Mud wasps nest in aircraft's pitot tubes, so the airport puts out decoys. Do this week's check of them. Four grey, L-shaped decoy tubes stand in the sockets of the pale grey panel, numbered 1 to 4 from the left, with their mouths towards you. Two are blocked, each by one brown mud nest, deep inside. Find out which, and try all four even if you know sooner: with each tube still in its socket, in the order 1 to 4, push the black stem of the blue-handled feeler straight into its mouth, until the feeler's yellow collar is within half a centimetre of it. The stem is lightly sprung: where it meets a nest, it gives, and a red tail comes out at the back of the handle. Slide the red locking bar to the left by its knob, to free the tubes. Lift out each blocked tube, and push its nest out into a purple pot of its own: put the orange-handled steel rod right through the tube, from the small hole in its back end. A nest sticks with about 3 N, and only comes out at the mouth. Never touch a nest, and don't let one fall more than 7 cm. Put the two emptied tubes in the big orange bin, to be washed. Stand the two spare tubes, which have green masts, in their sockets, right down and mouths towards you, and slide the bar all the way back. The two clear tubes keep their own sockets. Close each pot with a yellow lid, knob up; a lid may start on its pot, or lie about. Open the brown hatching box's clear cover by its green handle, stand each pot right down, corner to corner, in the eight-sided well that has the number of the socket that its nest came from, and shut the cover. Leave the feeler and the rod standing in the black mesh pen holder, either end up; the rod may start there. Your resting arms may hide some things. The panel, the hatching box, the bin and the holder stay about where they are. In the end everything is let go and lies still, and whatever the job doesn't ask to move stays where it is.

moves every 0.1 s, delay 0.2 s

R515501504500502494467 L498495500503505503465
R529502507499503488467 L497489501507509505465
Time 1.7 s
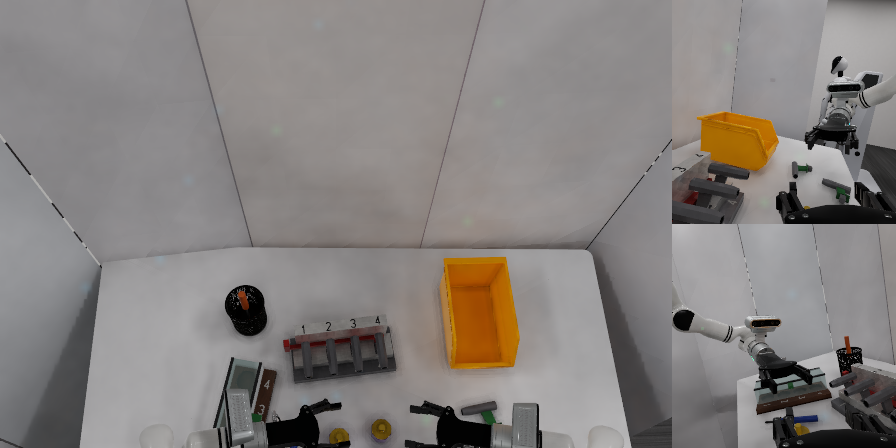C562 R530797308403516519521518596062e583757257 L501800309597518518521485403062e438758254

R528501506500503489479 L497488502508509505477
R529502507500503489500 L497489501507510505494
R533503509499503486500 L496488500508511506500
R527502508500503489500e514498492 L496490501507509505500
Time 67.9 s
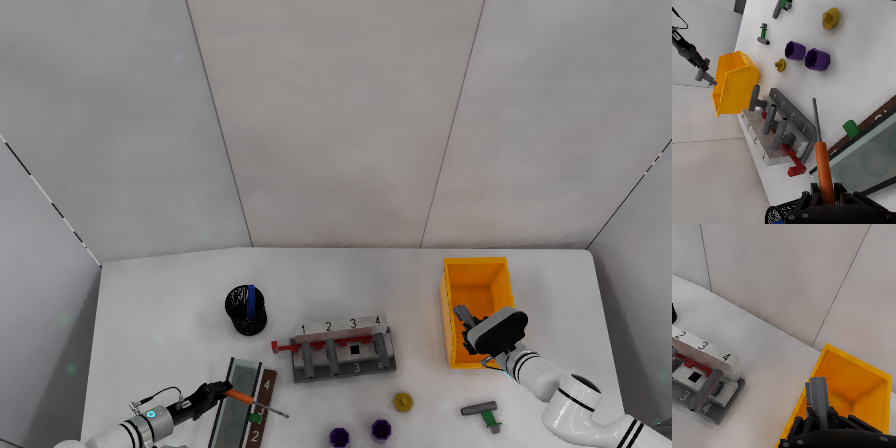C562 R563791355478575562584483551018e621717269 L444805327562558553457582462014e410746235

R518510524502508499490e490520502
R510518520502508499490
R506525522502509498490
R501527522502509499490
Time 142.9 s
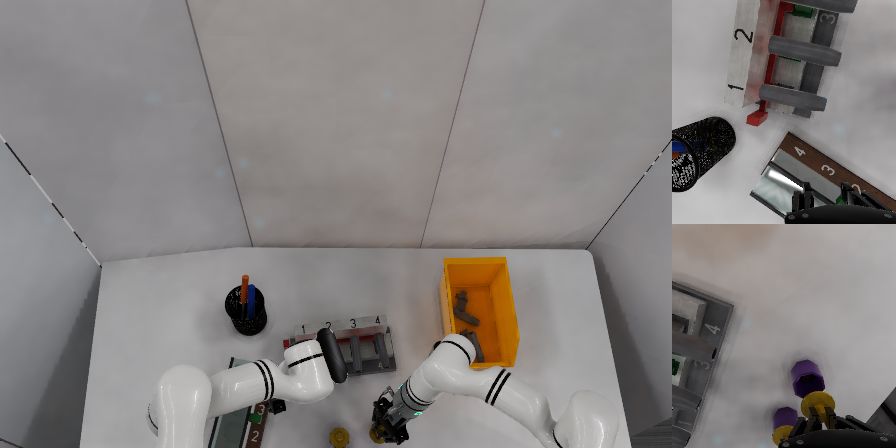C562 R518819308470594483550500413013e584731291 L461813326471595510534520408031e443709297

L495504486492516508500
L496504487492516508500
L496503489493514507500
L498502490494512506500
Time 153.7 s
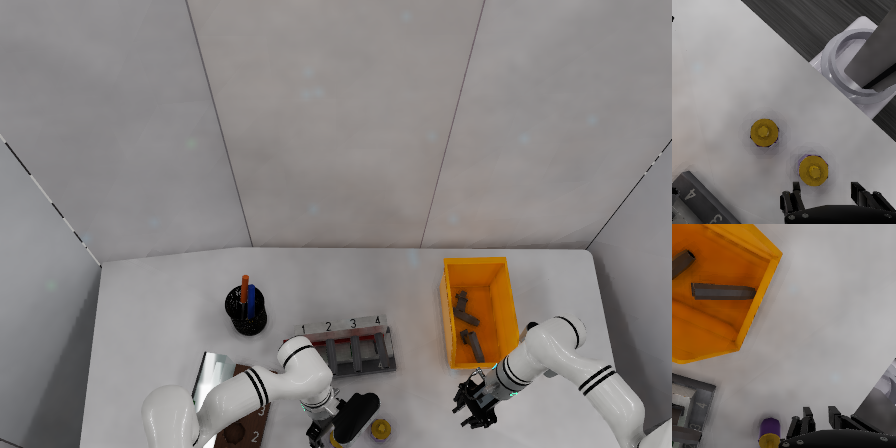C562 R557807313470594483548499412024e608722282 L495817309513598488433500426054e440723292

L505502499500501500500
L503501500
hold
hold
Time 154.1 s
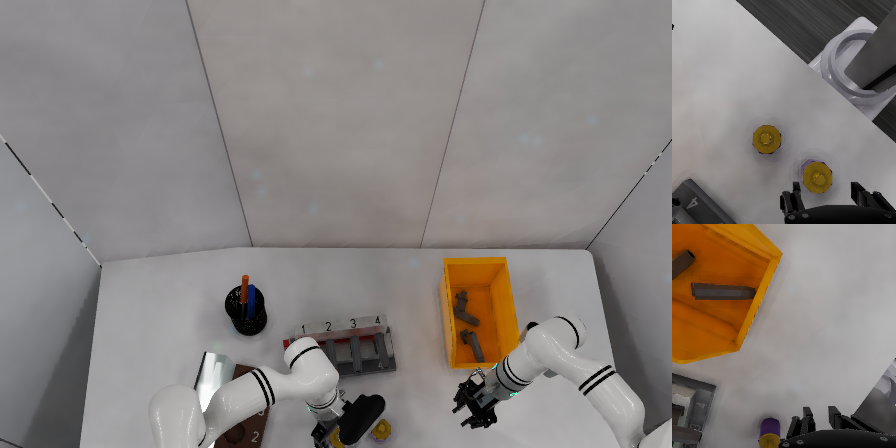C562 R557807313470594483548499412024e608722282 L497818308513598488432500427054e442724292

hold
L503514499500504500500
L504527498500507500500
L504529495500505500500
L504526495
L503519496
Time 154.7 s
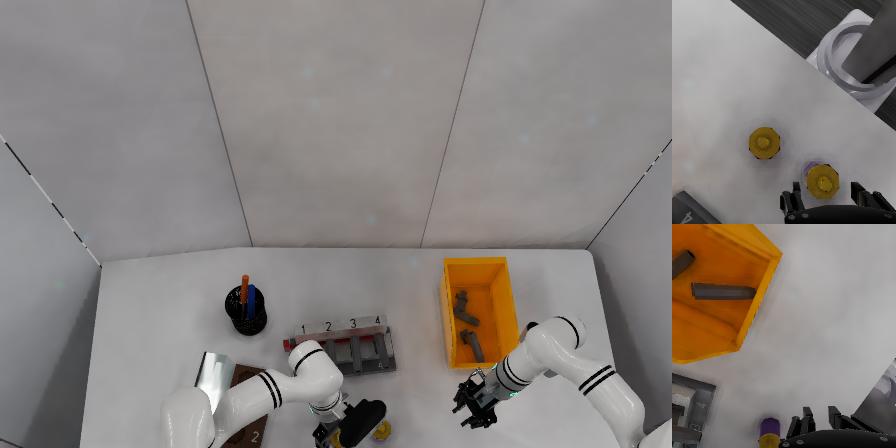C562 R557807313470594483548499412024e608722282 L498824309512599488427500431054e445727291

L503512497
L502506498499501500460
L500502499500501500460
L500500499500500500460
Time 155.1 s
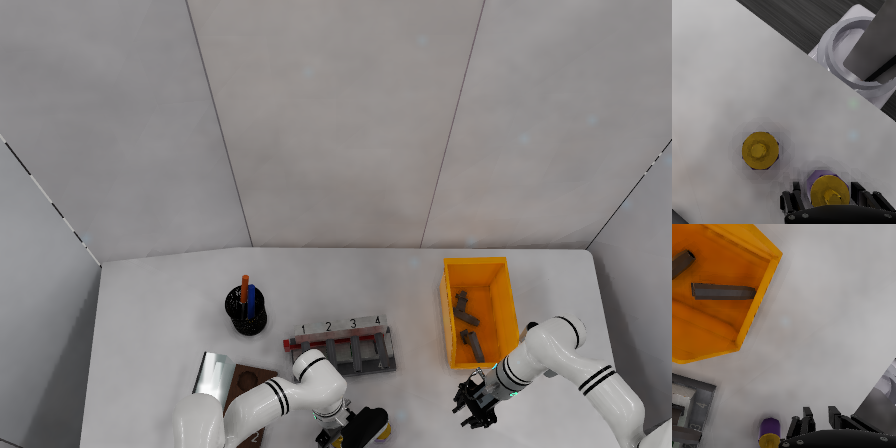C562 R557807313470594483548499412024e608722282 L499831308512599487427500432048e448730290

L500500499500500500461
L499500500500499500461
L499500500500500500461
L500493500
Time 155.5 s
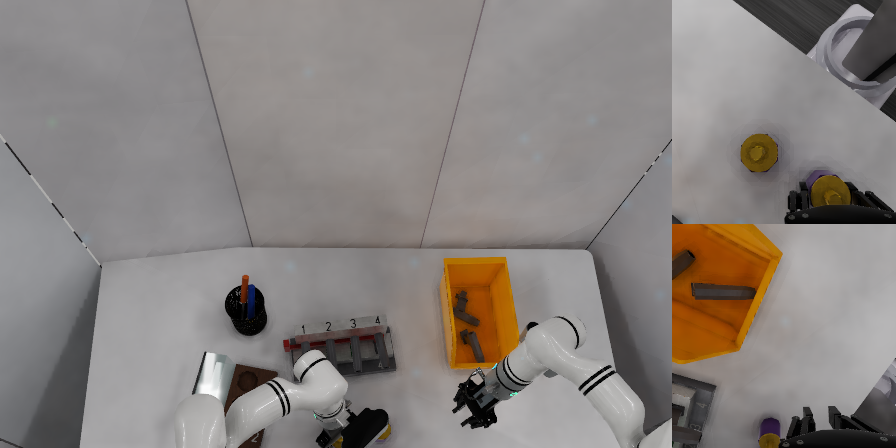C562 R557807313470594483548499412024e608722282 L499831307512598487426500432040e448730290

L500485500
L500473501
L500466501
L500478502
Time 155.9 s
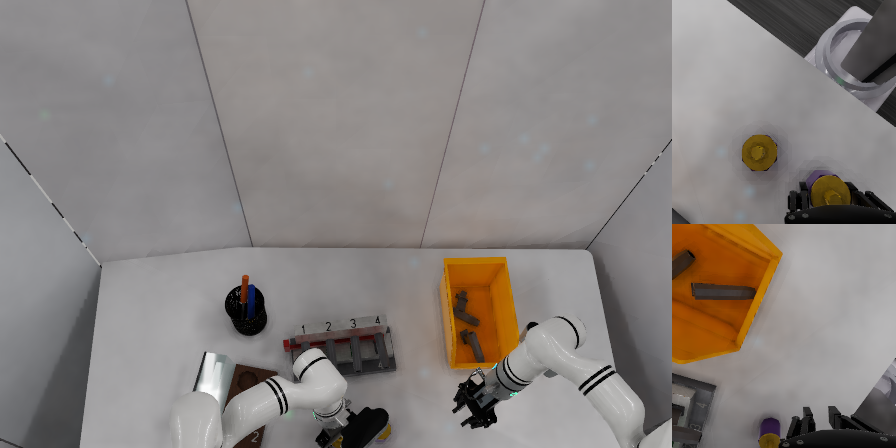C562 R557807313470594483548499412024e608722282 L499827307512598487426500433040e447729290

L499493502
hold
hold
hold
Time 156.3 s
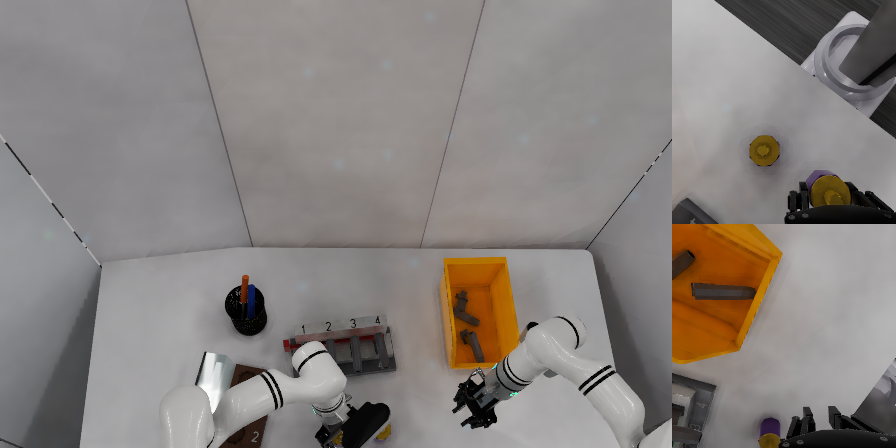C562 R557807313470594483548499412024e608722282 L499820307512599487426500433040e444725292

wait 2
L485500501500494500490
L470501501500488500490
L461502504500486501490
L462502504500487500490
L463502504500487500490
L462502503500486500490
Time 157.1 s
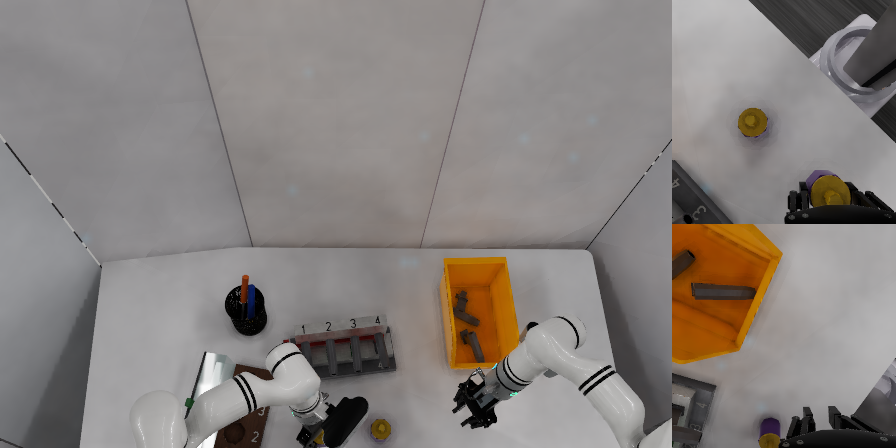C562 R557807313470594483548499412024e608722282 L488820308513598489437500422040e434725289

L463502503501486500490
L462502503500486500490
L462502503500487500490
L462502503500486500490
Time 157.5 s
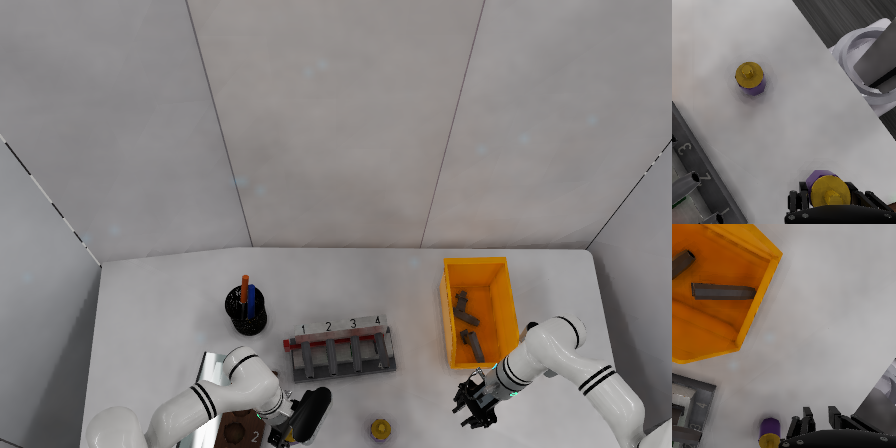C562 R557807313470594483548499412024e608722282 L473821309515598492453500412040e421724284

L463502502500486501490
L465502502500487501490
L479501501500492500490
L481501501500495500490
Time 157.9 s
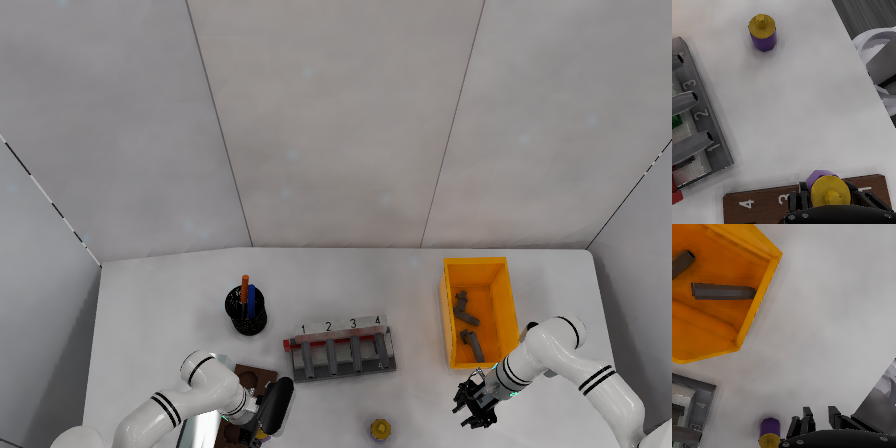C562 R557807313470594483548499412024e608722282 L458821310516599495471499404040e412723277

L481501502501496499490
L479502502500495500490e492502489
L484501501500496500490
L490501499
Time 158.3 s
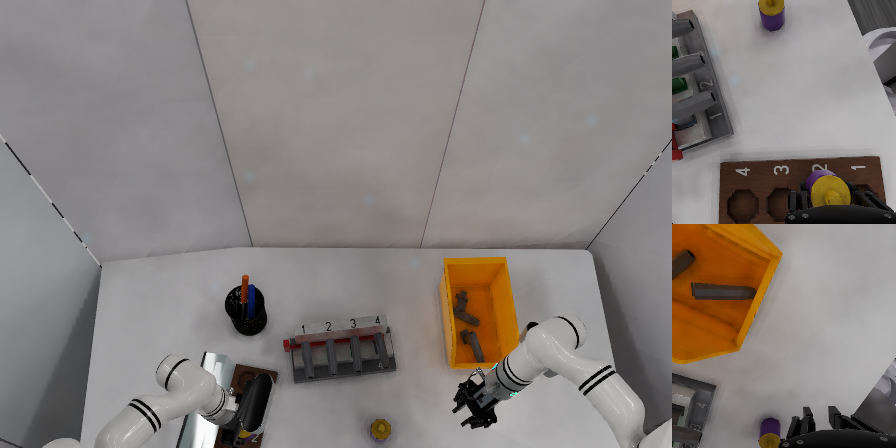C562 R557807313470594483548499412024e608722282 L450821311516599496478500403040e408722273

L493505499
L496507501
L496507500
L497507499
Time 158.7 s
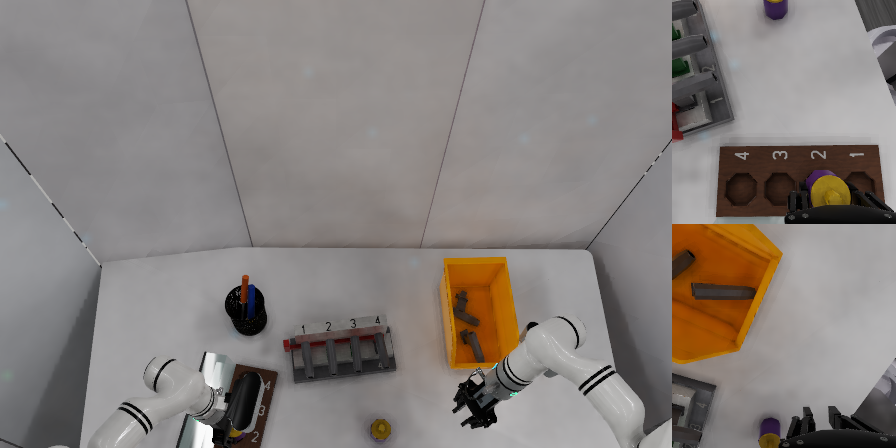C562 R557807313470594483548499412024e608722282 L446822311516599497480500402040e407723271

L497507499
L497507499
L497506499
L498504499
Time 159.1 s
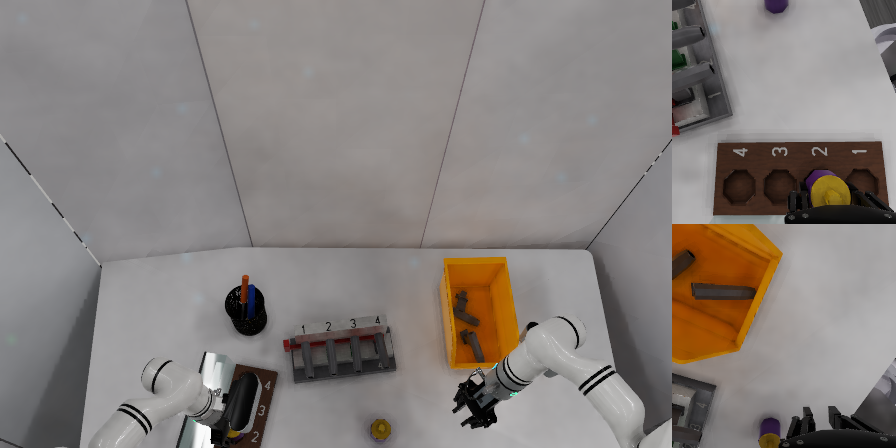C562 R557807313470594483548499412024e608722282 L445824311517599497480500402040e407724271

L499503500
L499502500
hold
hold
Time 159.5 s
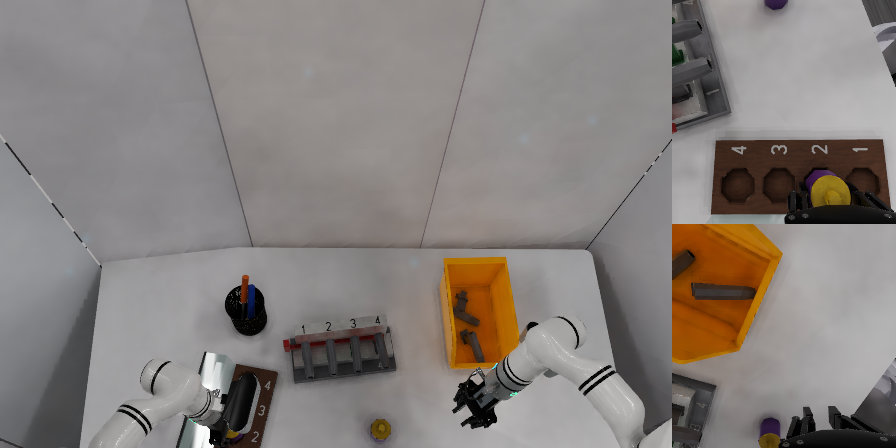C562 R557807313470594483548499412024e608722282 L444825311517599497480500402040e407724271

L500504500
L500507499500499500490
L500508499
L500508499
L500507500
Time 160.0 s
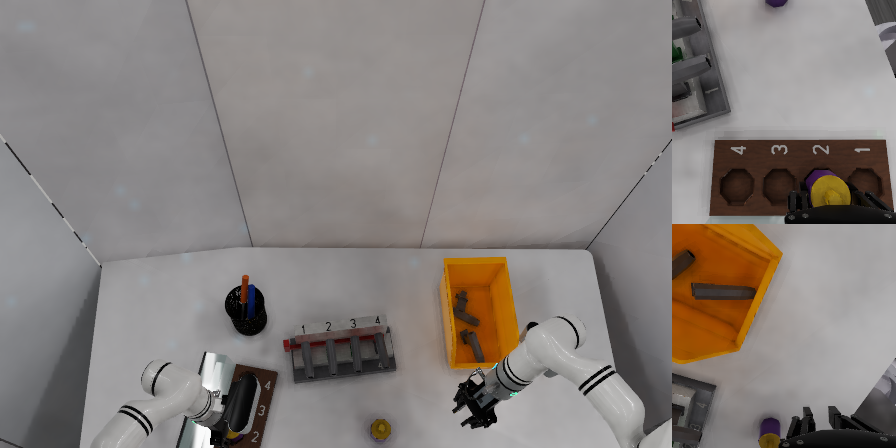C562 R557807313470594483548499412024e608722282 L444827311517599497481500402040e408725271

L500507500
L500504500
hold
L500501500500499500514
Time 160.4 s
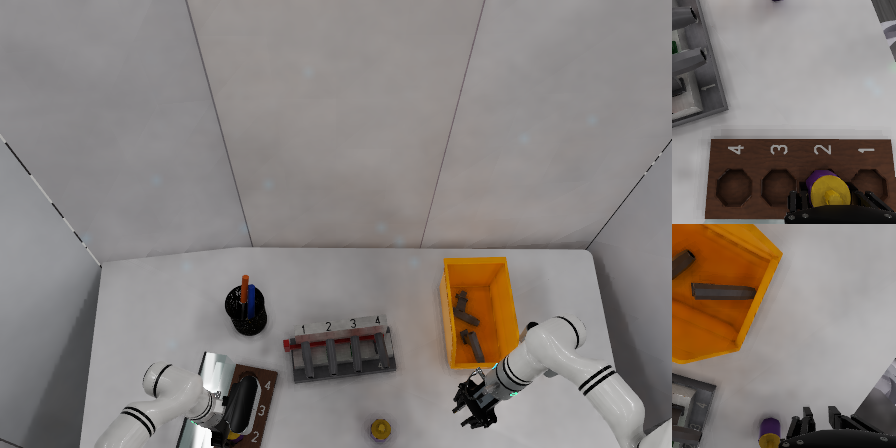C562 R557807313470594483548499412024e608722282 L444830311517599497481500402040e409727271

L500501500500499500513
L500500500500500500511
hold
hold
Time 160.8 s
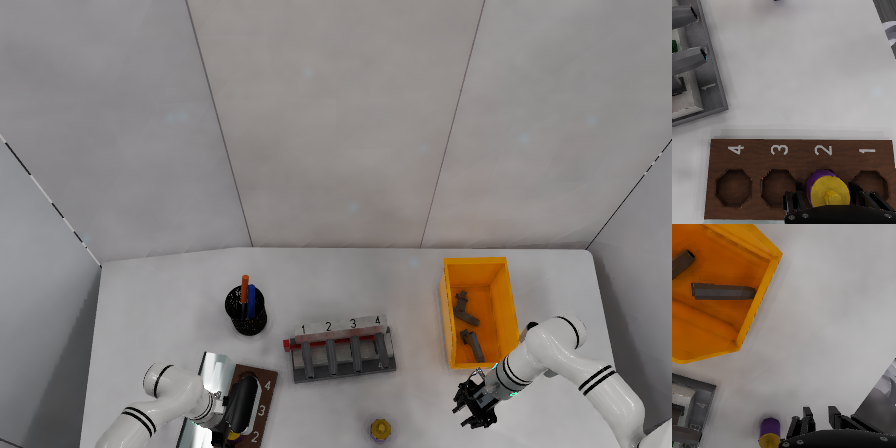C562 R557807313470594483548499412024e608722282 L445830311517599497481500402050e409727271

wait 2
L499492500
L499484500
L499472501
L498465501
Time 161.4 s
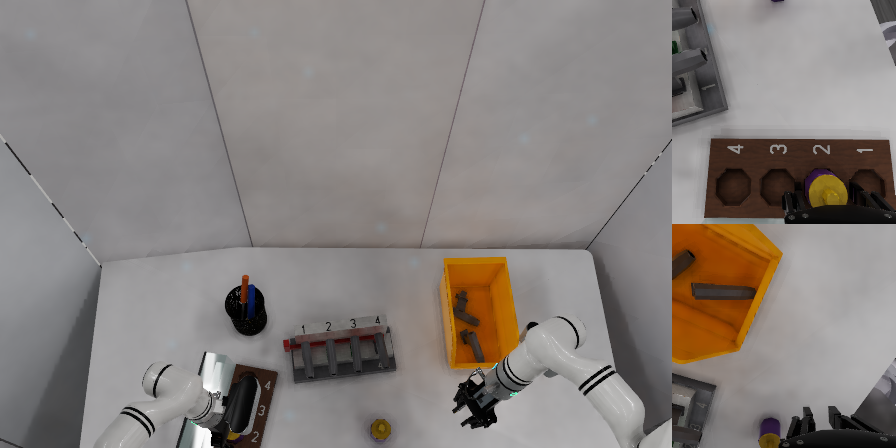C562 R557807313470594483548499412024e608722282 L444828311517599497481500402051e408725271

L498477502
L498492501
hold
hold
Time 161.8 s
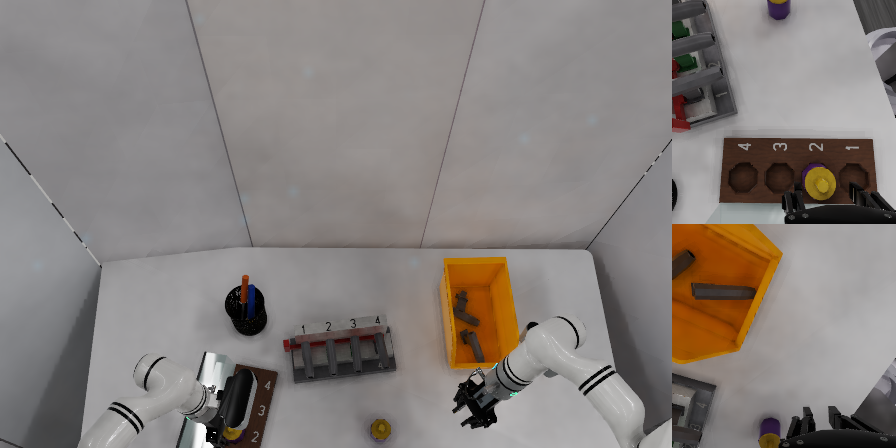C562 R557807313470594483548499412024e608722282 L444818311517599497482500402051e405720270

hold
L514492500500495499500
L527485500500490498500
L532482501501490498500
L531484501501489498500
L532486501502489498500
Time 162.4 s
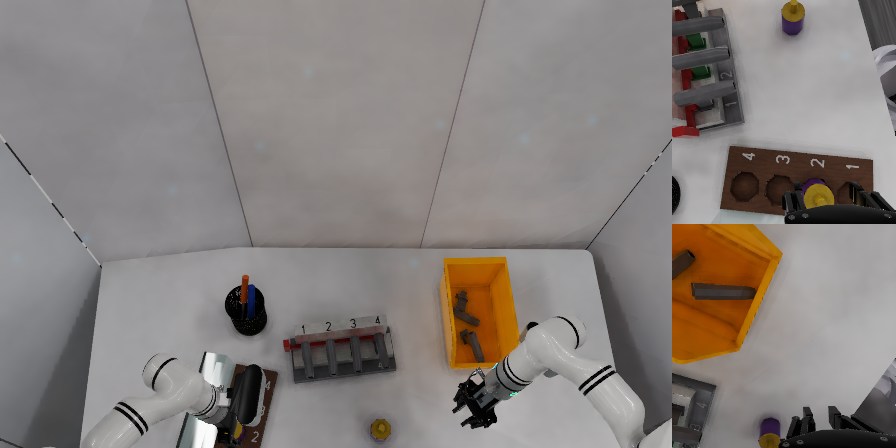C562 R557807313470594483548499412024e608722282 L451815311519598498492500400051e405719271

L532488500502490498500
L535492499501490497500
L536496500501490497500
L537497499501490498500
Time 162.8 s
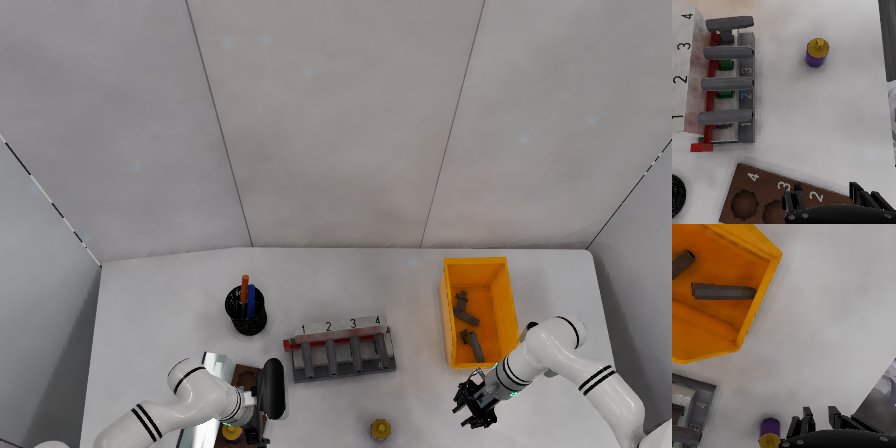C562 R557807313470594483548499412024e608722282 L464809311521598503511501401051e407719273

L537498498501490498500
L538499499502490498500
L538500498501490498500
L539501498501491497500
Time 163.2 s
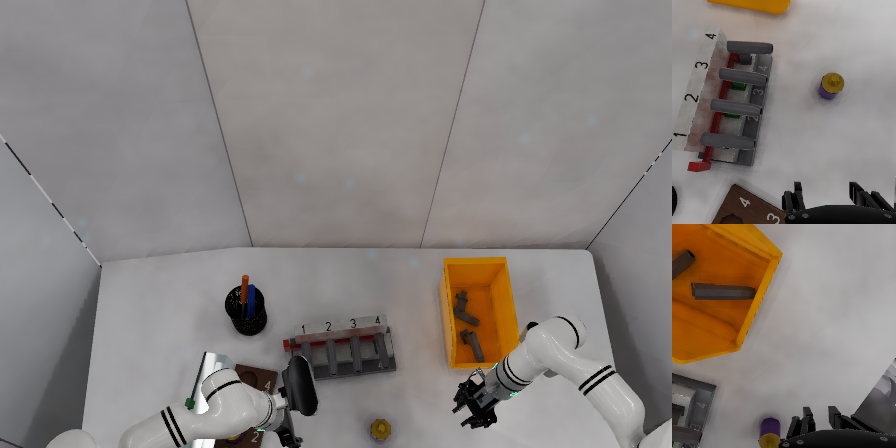C562 R557807313470594483548499412024e608722282 L478808310523597509529502404051e413723277

L539503498501490497500e526519507
L537503497501490497500
L538506497501490497500
L537510498501490498500
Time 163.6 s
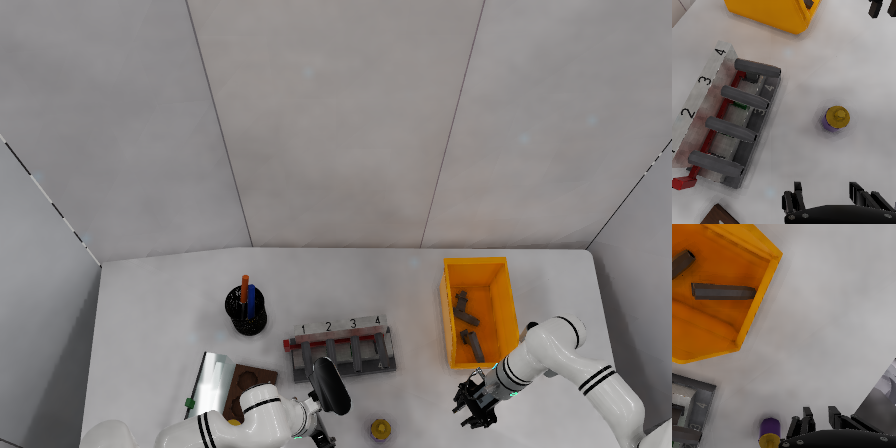C562 R557807313470594483548499412024e608722282 L493809310525596514545501411051e423730281

L533511498501491498500
L521507498501495499500
L516507498500495499500
L516509499500494499500
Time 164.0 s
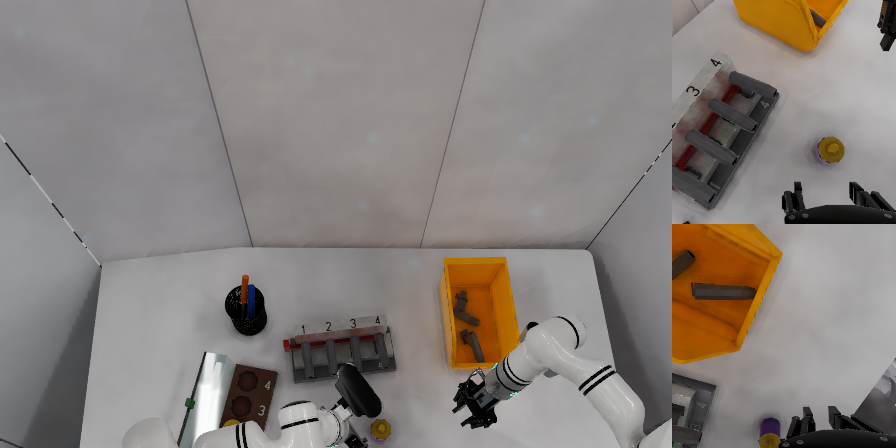C562 R557807313470594483548499412024e608722282 L506812309525595519558501418051e433736282

L516508498501495499500
L514506499501496499500
L510505499
L508505499500498499500
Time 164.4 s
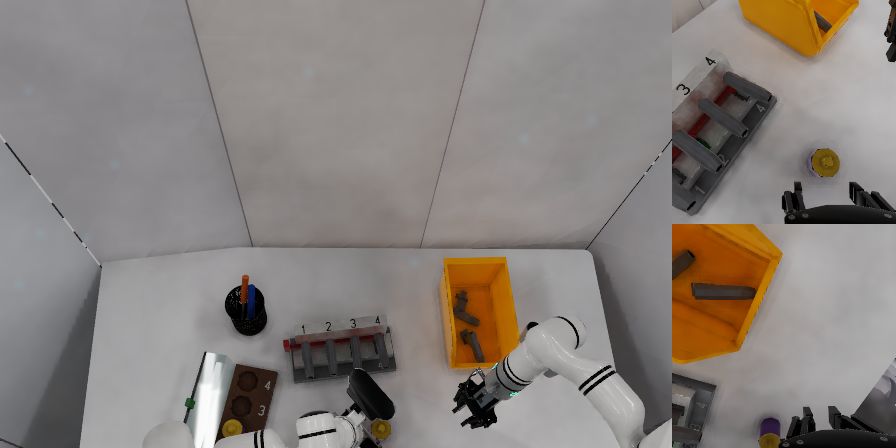C562 R557807313470594483548499412024e608722282 L512815309525594522564501423051e439740281

L508504500
L507504500500498500500e506497504
L507503500500497500500e506496505
L507502500
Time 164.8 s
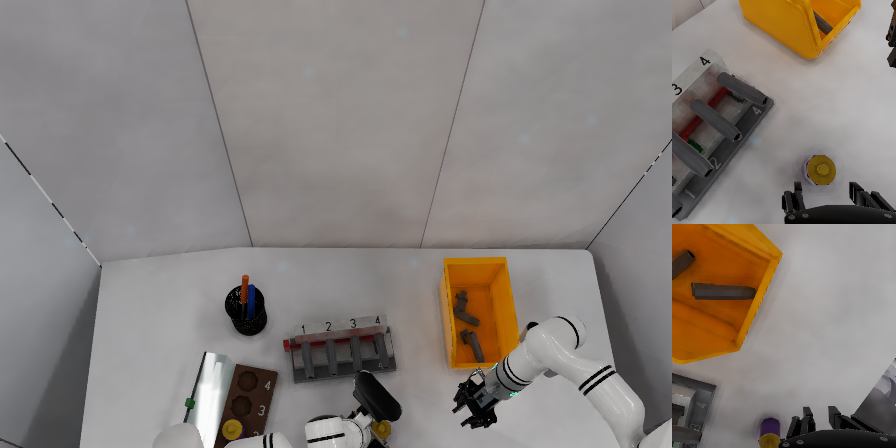C562 R557807313470594483548499412024e608722282 L515817309525594522567500426051e442741281

L505503500500499499500
L503502500
hold
hold
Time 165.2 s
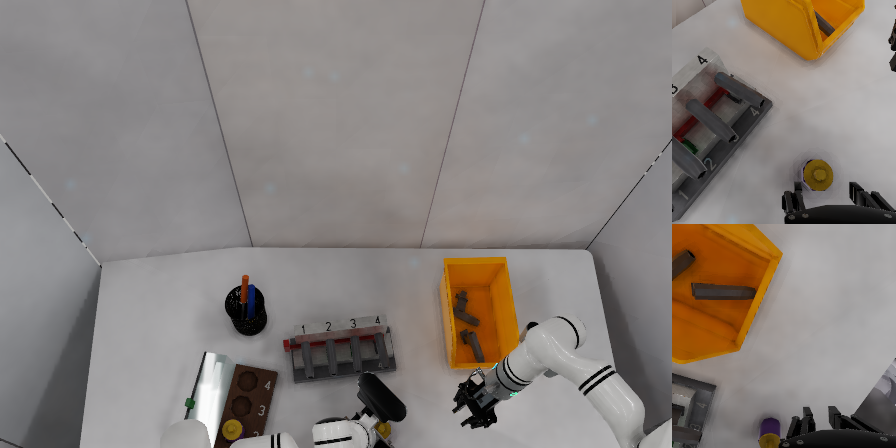C562 R557807313470594483548499412024e608722282 L517818309525594523569500427051e444740282

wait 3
L503512503500503500500
L506525507500506500500
L506528507500505500500
L507524505
L506516502e508496504
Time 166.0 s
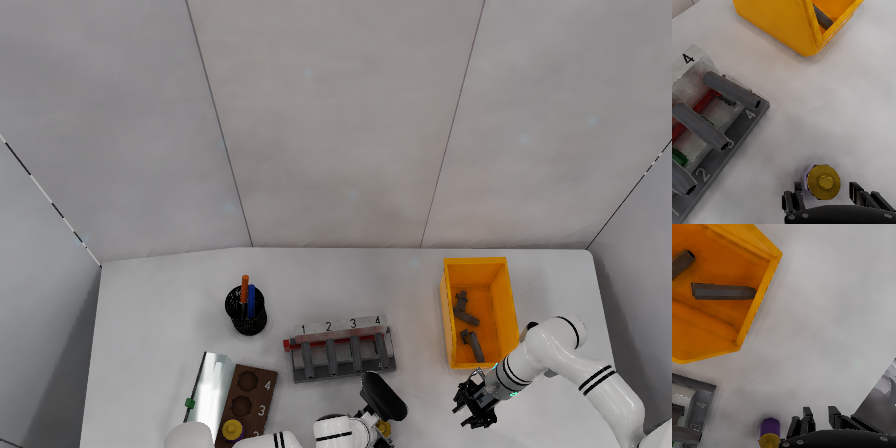C562 R557807313470594483548499412024e608722282 L518825311526594522565500424051e445741281

L505510501e506493507
L503502503501501500460
L500500502500501500460
L501499501500501500460
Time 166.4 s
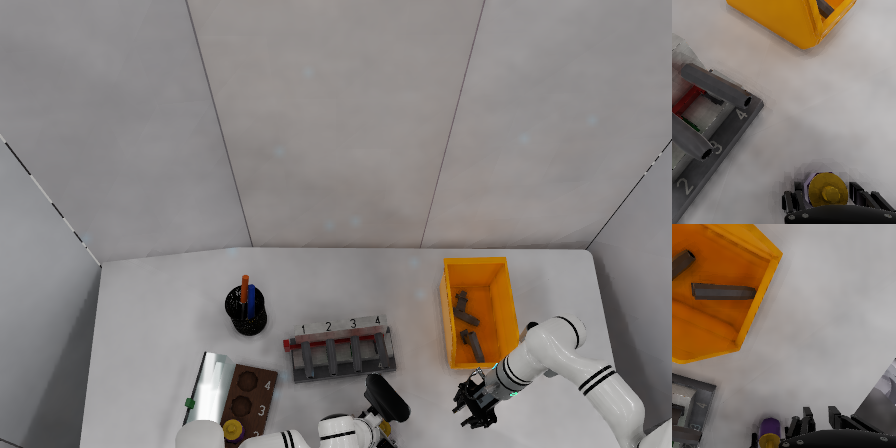C562 R557807313470594483548499412024e608722282 L520831312526594522564500423046e447741282

L500499502500500500460
L500499501500500500460
L500491501
L500484501
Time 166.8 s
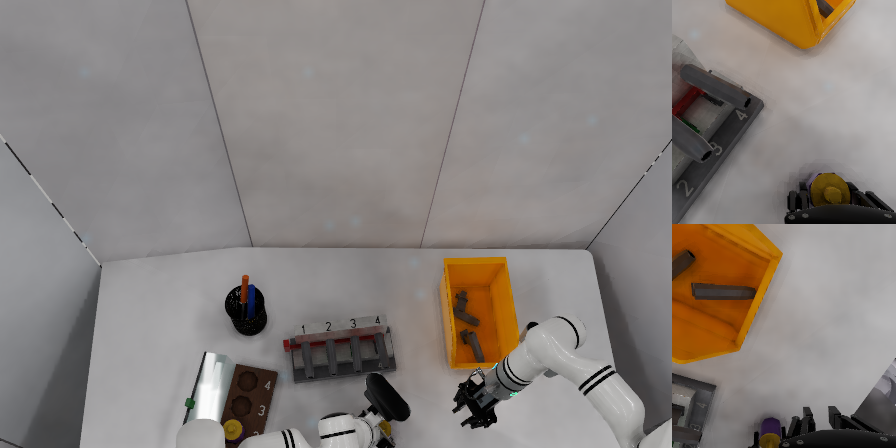C562 R557807313470594483548499412024e608722282 L520831312527594521563500423040e447740282

L500473501
L499467501
L500479502
L499494501e500493505
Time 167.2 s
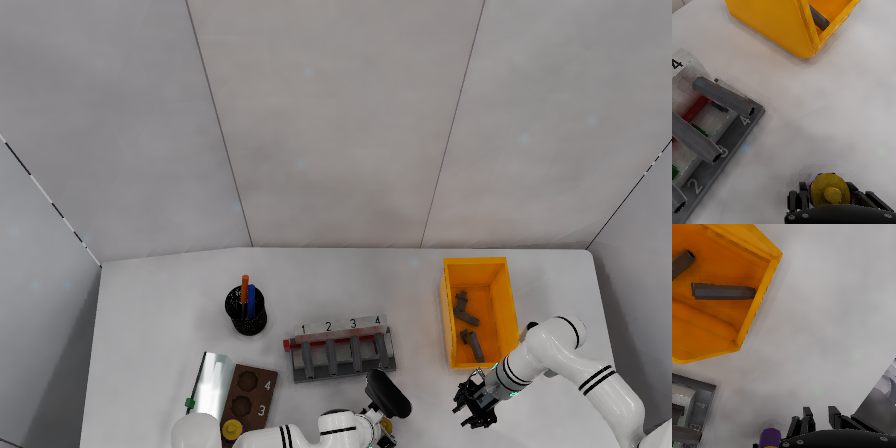C562 R557807313470594483548499412024e608722282 L520823312527594521564499423040e446738284

Le500495503
hold
hold
hold
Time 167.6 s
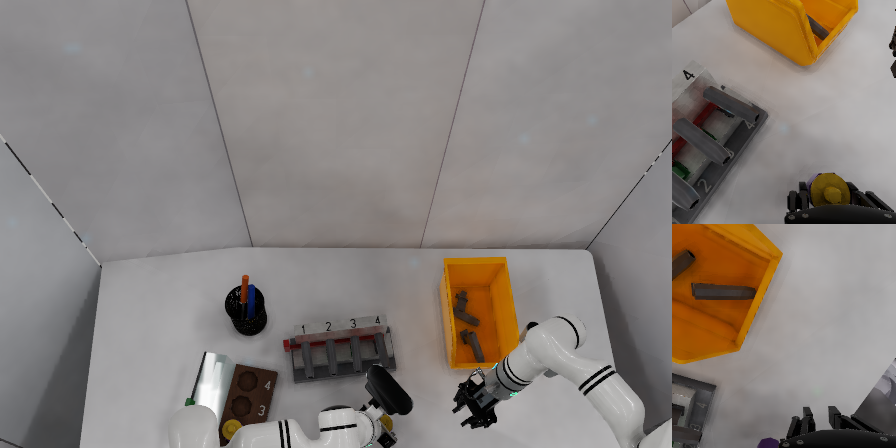C562 R557807313470594483548499412024e608722282 L520820312526594521564500423040e446735286

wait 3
L488490509500492500490
L476479518500484500490
L468476524501480501490
L468478523501480501490
L468481519500482501490
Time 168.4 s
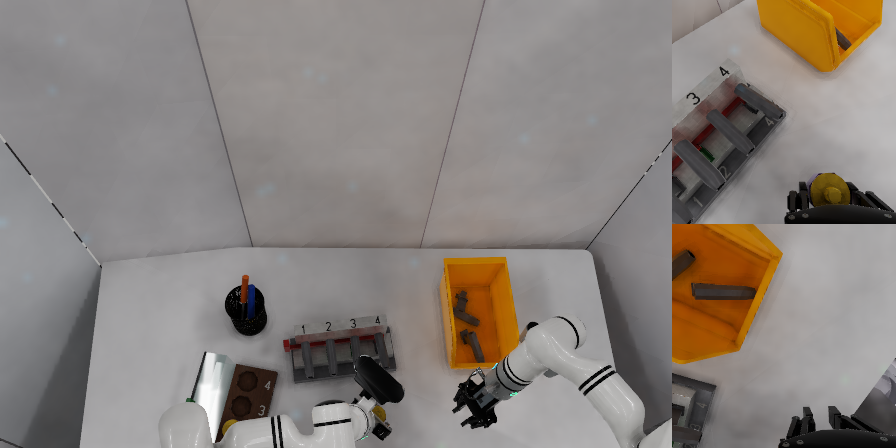C562 R557807313470594483548499412024e608722282 L515814317524594525574499433040e443733287

L468484517500483501490
L477490511500488501490
L476493509500488501490
L470493510500485500490
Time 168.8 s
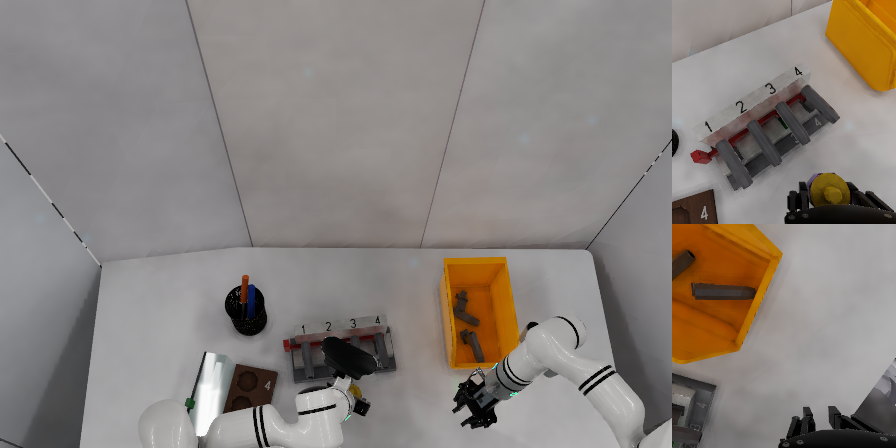C562 R557807313470594483548499412024e608722282 L503806324516594530589500454040e438730288

L474495508500488500490
L473497507500488501490
L467498506500485500490
L471499506500488501490
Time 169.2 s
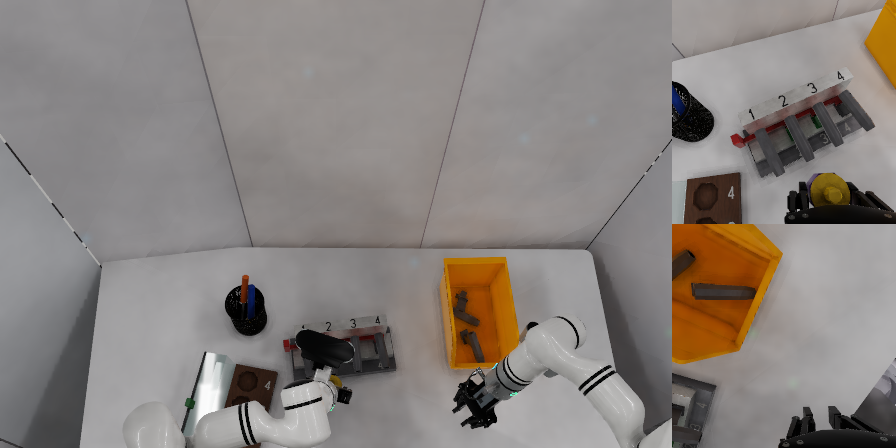C562 R557807313470594483548499412024e608722282 L494804328510594533596500470040e434730287

L470501505500488501490
L467501505500485500490
L469501504500487501490
L471502503500487500490
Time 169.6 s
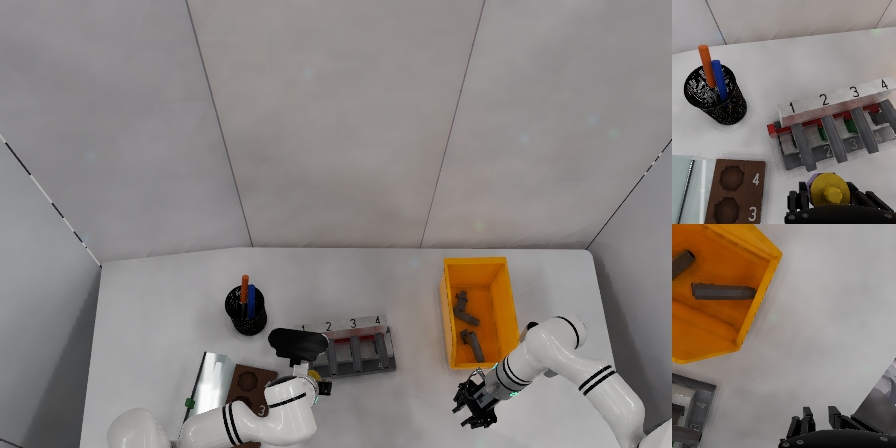C562 R557807313470594483548499412024e608722282 L482803330504594534599500489040e429730285

L466504502500484500490
L472504501500488501490
L476507499500487501490e493500495
L472511498500483500490e493503493
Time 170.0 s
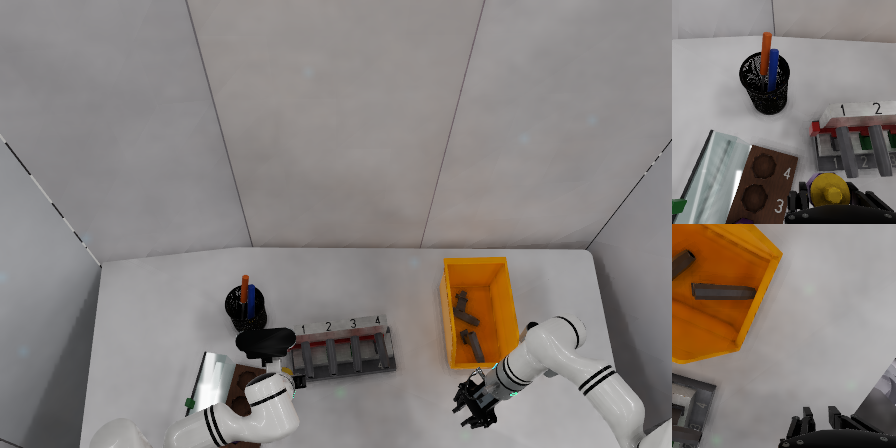C562 R557807313470594483548499412024e608722282 L470804331497594534600500509040e424731282

L468517495500481501490
L471520492500480501490
L475523488499481500490
L477523488499482500490
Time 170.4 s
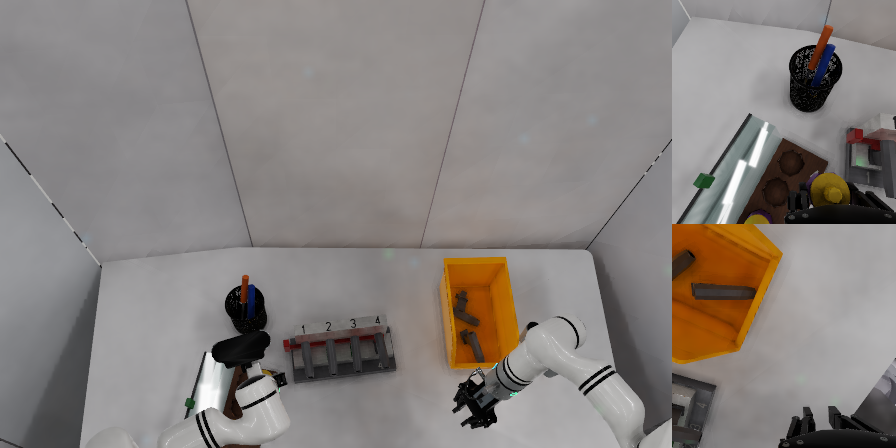C562 R557807313470594483548499412024e608722282 L459809331489594534594500533040e422733279

L485515491499489500490
L489513493499494500490
L487513494500495500490
L487514492500496501490
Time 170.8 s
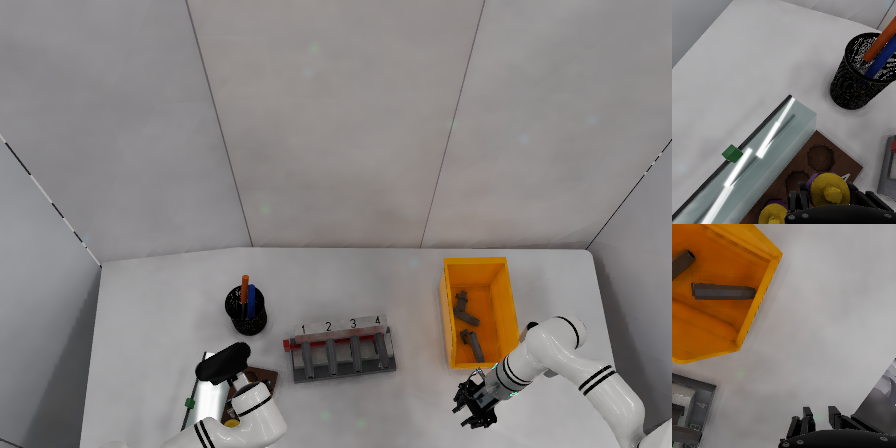C562 R557807313470594483548499412024e608722282 L452816327483594530586500551040e421737274

L491509495
L495509497
L496509498
L496509498
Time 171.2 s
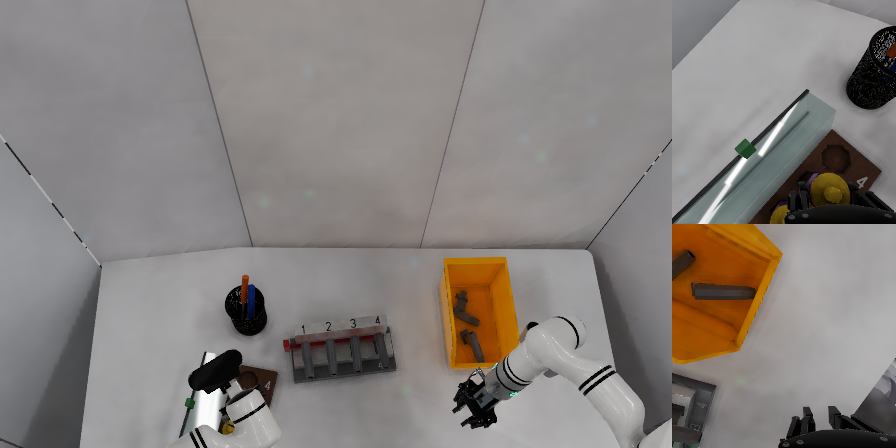C562 R557807313470594483548499412024e608722282 L448820325481594530584500554040e420739272

L497508498
L497508498
L498508498
L498508498
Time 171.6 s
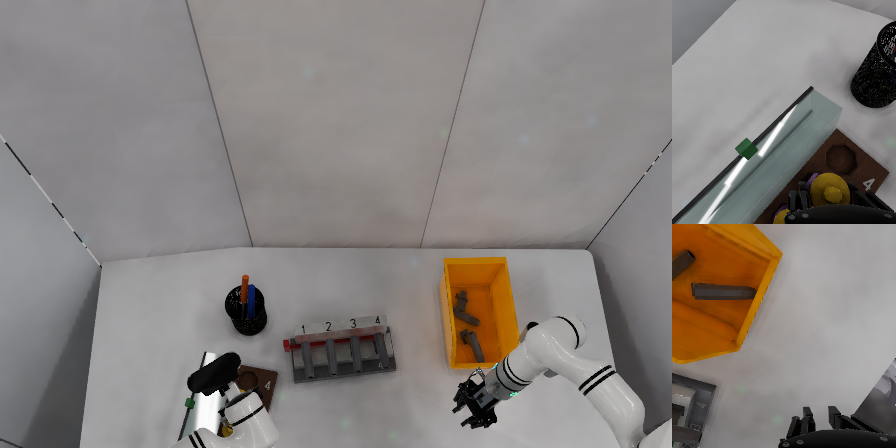C562 R557807313470594483548499412024e608722282 L447823325481594530584500554040e420740270

L498506498
L498504498
L498502499
L498501499
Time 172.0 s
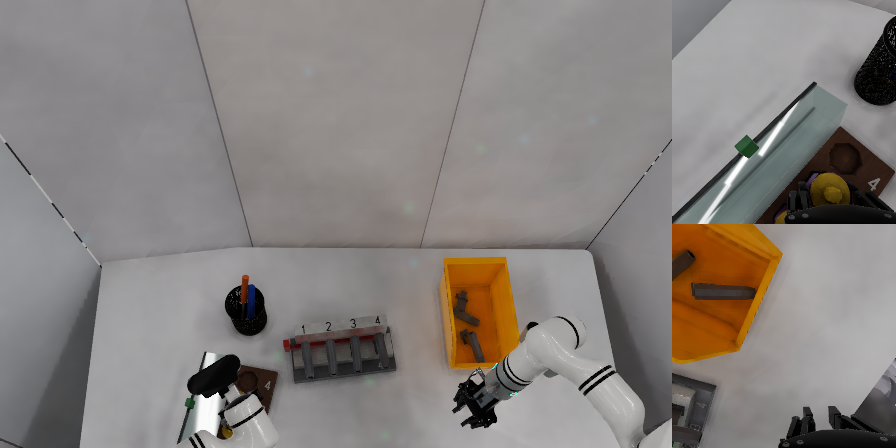C562 R557807313470594483548499412024e608722282 L447825325481594530584500554040e420740270

L498501499
L499501499
hold
hold
hold
